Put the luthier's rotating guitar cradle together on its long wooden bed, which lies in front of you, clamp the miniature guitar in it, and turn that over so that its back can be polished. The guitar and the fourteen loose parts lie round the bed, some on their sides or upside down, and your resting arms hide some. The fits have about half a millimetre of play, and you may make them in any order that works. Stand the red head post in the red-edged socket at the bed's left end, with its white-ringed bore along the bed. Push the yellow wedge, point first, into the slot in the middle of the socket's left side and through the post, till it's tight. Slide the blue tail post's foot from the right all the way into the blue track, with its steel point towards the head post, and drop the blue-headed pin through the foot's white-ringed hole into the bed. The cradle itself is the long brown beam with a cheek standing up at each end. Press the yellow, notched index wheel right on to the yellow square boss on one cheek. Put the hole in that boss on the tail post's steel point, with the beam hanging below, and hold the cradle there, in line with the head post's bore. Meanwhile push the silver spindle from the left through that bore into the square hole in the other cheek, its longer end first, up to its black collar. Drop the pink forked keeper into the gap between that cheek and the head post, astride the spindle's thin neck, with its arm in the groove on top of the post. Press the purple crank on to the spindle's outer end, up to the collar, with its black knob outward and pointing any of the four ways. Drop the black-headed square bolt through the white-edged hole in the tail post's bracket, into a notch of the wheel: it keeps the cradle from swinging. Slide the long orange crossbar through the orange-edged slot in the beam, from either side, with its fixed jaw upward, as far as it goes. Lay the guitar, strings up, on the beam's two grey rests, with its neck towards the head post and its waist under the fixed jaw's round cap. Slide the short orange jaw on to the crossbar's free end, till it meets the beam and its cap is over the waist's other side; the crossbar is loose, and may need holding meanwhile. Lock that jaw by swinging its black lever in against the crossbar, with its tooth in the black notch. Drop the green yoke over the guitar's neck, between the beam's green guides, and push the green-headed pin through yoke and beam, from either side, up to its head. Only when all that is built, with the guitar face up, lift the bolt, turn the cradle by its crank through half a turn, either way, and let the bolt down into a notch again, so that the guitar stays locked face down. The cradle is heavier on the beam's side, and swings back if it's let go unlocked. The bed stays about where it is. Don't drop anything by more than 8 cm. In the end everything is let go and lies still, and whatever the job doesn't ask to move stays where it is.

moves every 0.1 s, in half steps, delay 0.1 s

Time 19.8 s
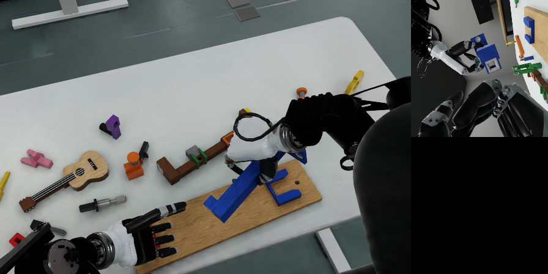C554 R517673356488591461417512554026e603602344 L488674341573481566495594533051e418624257

L519512492488502484500
L516514490490500486500
L516516490489500488500
L516514490489502488500
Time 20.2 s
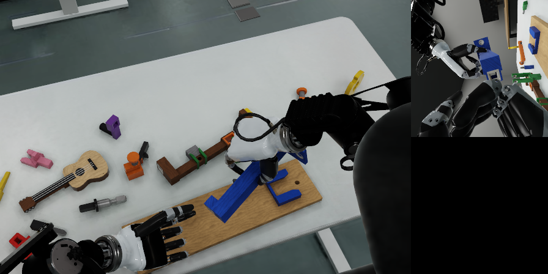C554 R517673356488591461417512554026e603601344 L493676339571478567506597525051e418626259

L516512490489502488500e502500513
Re497488497 L513512492490500491500e501496515
Re495486496 L510504501496500492500
L506504500495500494500
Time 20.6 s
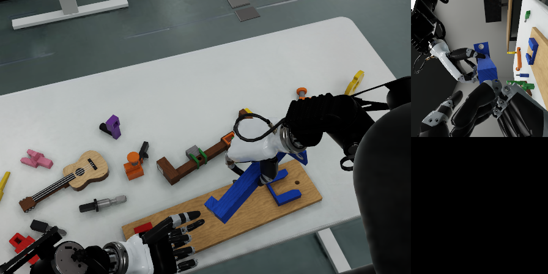C554 R517674356488591461417512554026e603600344 L496678338570478568513597519051e419627261

L509504499495500494500
L509506499495500496500
L511506499495500496500
L508504501495500494500
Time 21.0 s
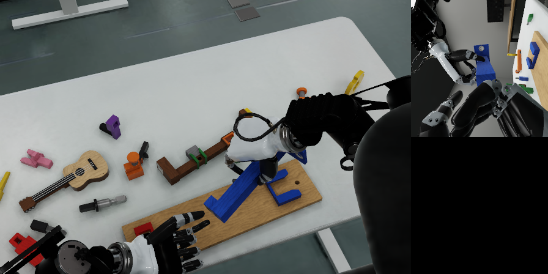C554 R518673356488591461417512554026e603600344 L498679337569477568517597515051e419628262

L508504501e501494515
L508504501497500497500e501492517
L508496509499500496500
L509500505
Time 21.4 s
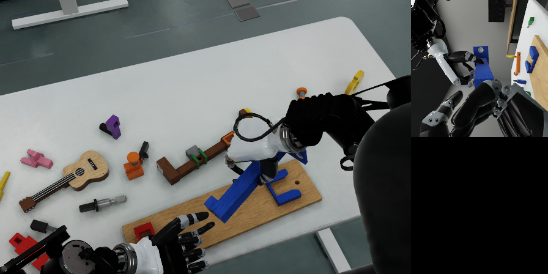C554 R517673356488591461417512554026e603600344 L500679338569476569521597513051e420628264

L508504501497500497500
L508504501495500496500
Re497488497 L508504501495500496500
Re495488496 L508504501497500495500
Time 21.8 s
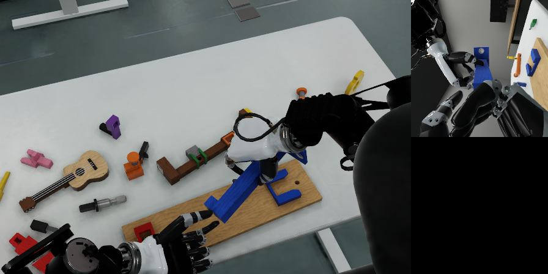C554 R518674356488591461417512554026e602599344 L502679338568476569523597510051e420629266

L508504501497500495500e501494515
L504504499e500490513
L499494508
L497498503
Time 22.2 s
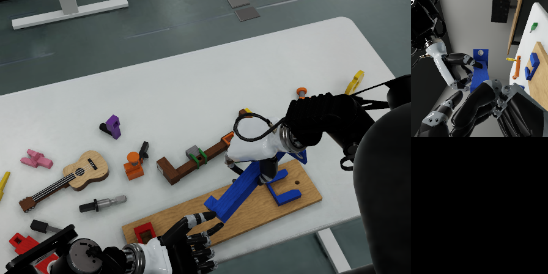C554 R517673356488591461417512554026e602598344 L503680337568476569526596509051e420629267

hold
hold
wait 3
L501502504
L504500508
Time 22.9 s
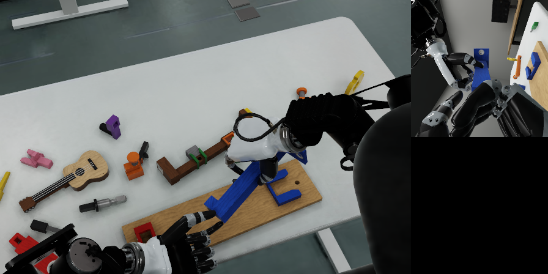C554 R517673356488591461417512554026e602598344 L503679338568476570525596509051e420629268

L508498507
L510498507
L510498509
L508498507
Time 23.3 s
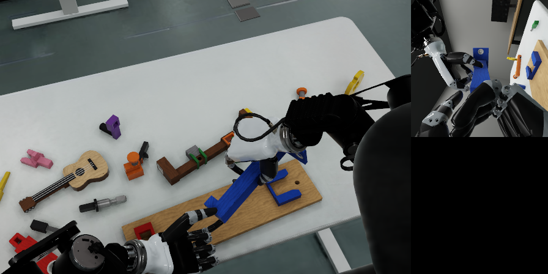C554 R517673356488591461417512554026e602598344 L504679339567476570525596509051e421629269

L508498507e501492515
L508498507499500502500e503490518
L509494511
L512496508
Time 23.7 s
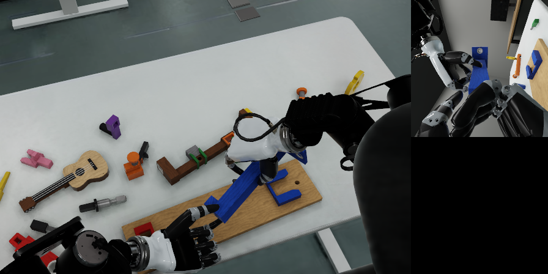C554 R517673356488591461417512554026e602598344 L505679341567476570524597509051e421628271

L511498506
L508498507
L508498507
L510498507
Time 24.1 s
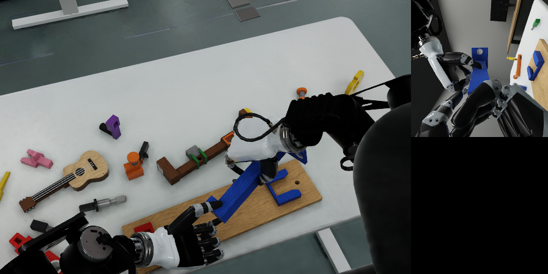C554 R517673356488591461417512554026e602598344 L506679342567477570524597509050e422628273

L510498507
L508498507
L508498507e503492516
L508498507e503492516
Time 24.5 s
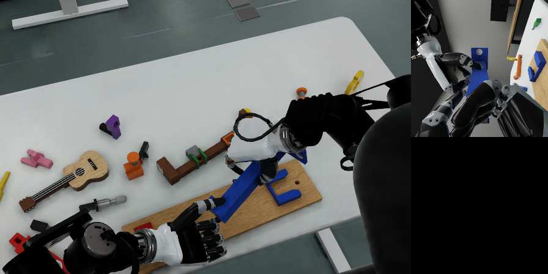C554 R517673356488591461417512554026e602598344 L507679343567477570524597509050e422629274

L506494506
L505498504
hold
hold
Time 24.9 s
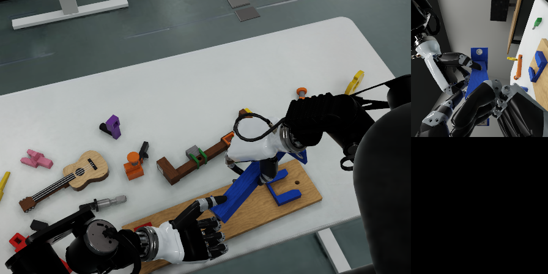C554 R517673356488591461417512554026e602598344 L508679344567476570524597509050e423628276

hold
L503500499498500499460
L503500499498500499460
L503500499500500500474
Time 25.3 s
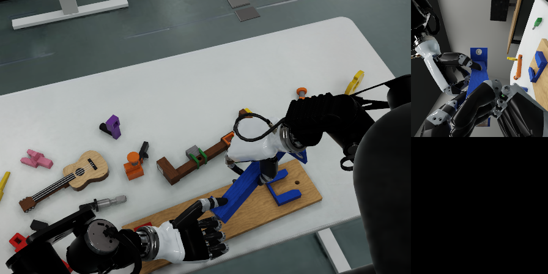C554 R517673356488591461417512554026e602598344 L508679344567477570524597509031e423628276

L501498498500500500474
L501498498500500500474
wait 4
R499500502500500500530
R499500502500500500530
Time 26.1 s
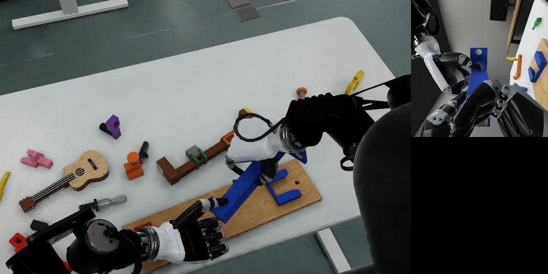C554 R517673356488591461417512554026e602598344 L508679344567477570524597509031e423628276

R499500502500500500520
R500500500500500500505
hold
hold
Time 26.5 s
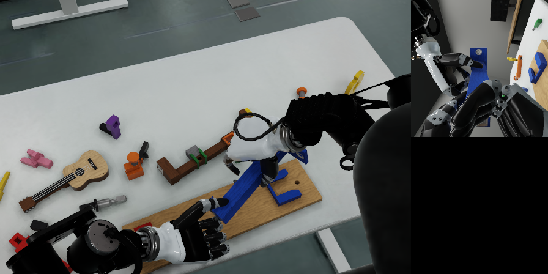C554 R517673356488591461417512554045e602598344 L508678344567477570524597509031e423628276

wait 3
R503490505
R505478510498500499500
R506474513
R508476513497500501500
R512476510
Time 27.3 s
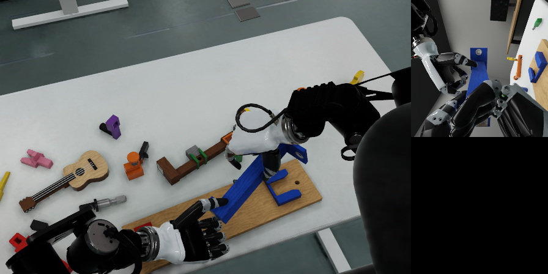C554 R518669357488590459416513553045e604596343 L508678344567477570524597509031e423628276

R515474513
R515474513
R514474515 L498502499495498496490
R512474514 L496502499491496495490
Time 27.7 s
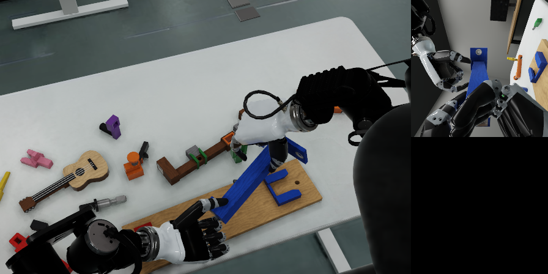C554 R521664359488590459416513553045e607594342 L508678344567477571525596507031e423628276

R512474516504502501500 L495502496489494494490
R512474516 L493502496490494493490
R513474512503500499500 L495504494490496493490
R509480511 L497504497493496496490e499492504
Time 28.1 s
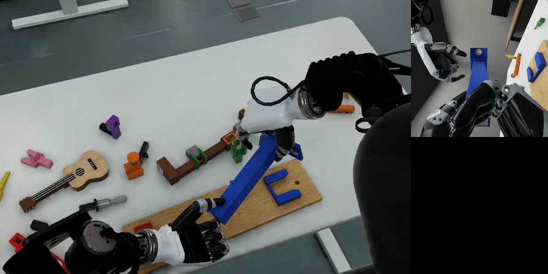C554 R523660362488591460417512554045e609592340 L507679344563479574530596502031e422628275

R511496499491506501500 L495500503488490492490e499492502
R515510486480510504500 L496490507483486486490
R514512490482508503500 L497494503485488489490
R507498490482508509500 L497498491484490491490
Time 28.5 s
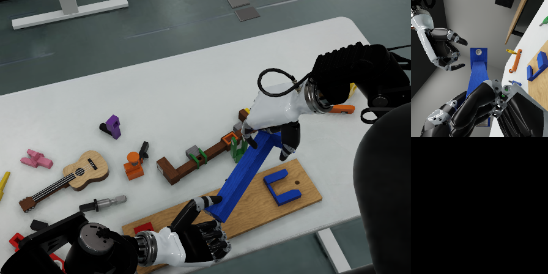C554 R525659361485587454419515556045e611592340 L506678345556482581537593495031e422627274

R501484484479508514500 L493496483481490488490
R503482484481508515500 L491498482481490488490
R500482487483508514500 L492498485482490490490
R498480487483508514500 L494496486482490490490
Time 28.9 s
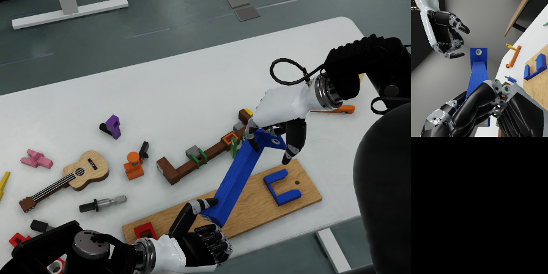C554 R525656357473577442420516558045e616594339 L505677342547490588546588486031e421627271

R496478486481508513500 L494496486482490490490
R499484489487506508500 L495498490487494494490
R498484493487506506500 L492496491487494494490
R495480488483506507500 L492494493485492489490
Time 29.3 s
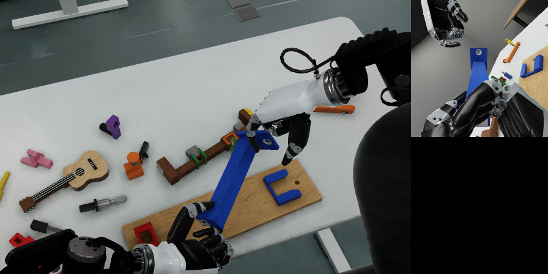C554 R524653355466569436422517560045e618594338 L503676341542496591552583480031e420626269

R495476488481508508500 L490494491485490489490
R498482493486506506500 L492498493488492492490
R497484495486506504500 L494498492488494492490
R495478490482508505500 L494496492485492489490
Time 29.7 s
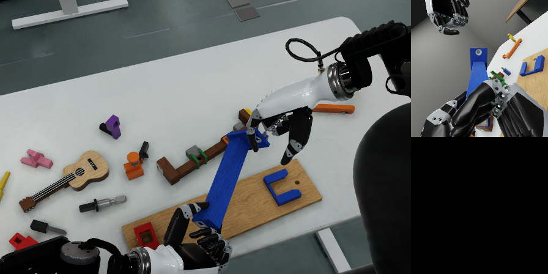C554 R523648353460559430423520561045e619594338 L501675340536502593559577476031e419625266

R495476490481508507500 L493494489483492488490
R497480495486506504500 L495496490488494492490
R497482495484506503500 L497496491488494492490
R495476490480508504500 L495494488483492488490
